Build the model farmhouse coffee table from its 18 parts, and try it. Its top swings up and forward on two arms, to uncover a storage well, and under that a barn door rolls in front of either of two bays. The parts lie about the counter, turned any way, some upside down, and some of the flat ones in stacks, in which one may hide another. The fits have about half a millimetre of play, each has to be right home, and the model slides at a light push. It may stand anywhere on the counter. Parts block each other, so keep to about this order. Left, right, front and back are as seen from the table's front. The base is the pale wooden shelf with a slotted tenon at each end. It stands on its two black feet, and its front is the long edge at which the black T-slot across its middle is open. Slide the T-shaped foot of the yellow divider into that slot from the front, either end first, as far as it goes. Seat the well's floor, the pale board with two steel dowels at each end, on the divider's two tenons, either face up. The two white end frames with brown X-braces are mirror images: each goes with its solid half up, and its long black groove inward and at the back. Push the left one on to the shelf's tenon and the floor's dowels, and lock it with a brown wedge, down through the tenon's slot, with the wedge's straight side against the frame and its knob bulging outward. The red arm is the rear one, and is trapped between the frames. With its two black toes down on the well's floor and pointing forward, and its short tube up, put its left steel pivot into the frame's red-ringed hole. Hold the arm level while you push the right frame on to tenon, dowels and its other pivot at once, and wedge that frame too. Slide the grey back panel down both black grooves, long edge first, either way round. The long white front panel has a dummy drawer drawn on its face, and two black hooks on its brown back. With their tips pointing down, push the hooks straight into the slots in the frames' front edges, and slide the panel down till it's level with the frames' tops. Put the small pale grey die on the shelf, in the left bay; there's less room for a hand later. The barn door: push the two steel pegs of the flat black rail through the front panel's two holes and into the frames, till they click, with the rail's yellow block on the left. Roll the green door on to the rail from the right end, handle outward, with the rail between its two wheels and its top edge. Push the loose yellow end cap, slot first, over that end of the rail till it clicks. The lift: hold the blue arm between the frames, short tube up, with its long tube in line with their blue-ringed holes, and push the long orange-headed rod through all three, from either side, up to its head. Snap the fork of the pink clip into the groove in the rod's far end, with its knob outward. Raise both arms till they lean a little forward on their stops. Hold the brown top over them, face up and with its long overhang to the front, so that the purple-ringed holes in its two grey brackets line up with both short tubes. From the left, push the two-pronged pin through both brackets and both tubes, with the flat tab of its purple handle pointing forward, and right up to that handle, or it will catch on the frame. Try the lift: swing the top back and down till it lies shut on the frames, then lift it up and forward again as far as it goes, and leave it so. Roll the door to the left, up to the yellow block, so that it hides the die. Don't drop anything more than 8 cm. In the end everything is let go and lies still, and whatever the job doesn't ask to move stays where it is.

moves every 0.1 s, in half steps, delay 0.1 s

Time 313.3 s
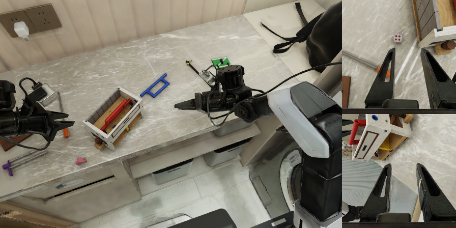C559 R501649344408537511538585537031 L422645330547573550572500431033

L495546515501506496500
L503536511
L509530511501504498500
L513526511
L512524508
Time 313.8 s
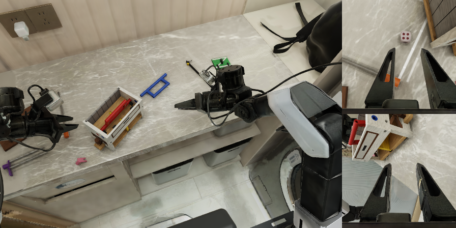C559 R501649344408537511538585537031 L421654333550572549571500429033

L515520507501504498500
L513516504
L513514504
L513514506501504498500
L515514507
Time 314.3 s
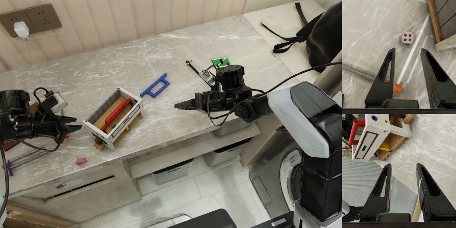C559 R501649344408537511539585537031 L422658334551571549570500428033

L511510504
L509502503
L508500501
L508498501
L508498501
L508498501
L508498501
L508498501
L508498501
L506498502
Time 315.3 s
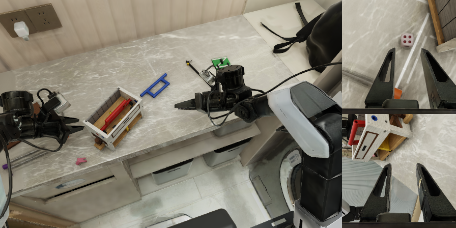C559 R501649344408537511539585537031 L423660335551571548569499428033

L504500501
L504500499
L504500499
L504498501
L504498501
L504498501
L504498501
L504498501
L504500499
L511512506501504496500
L516526509501504496500
L517536512501504496500
L518534510
L515528507501502498500
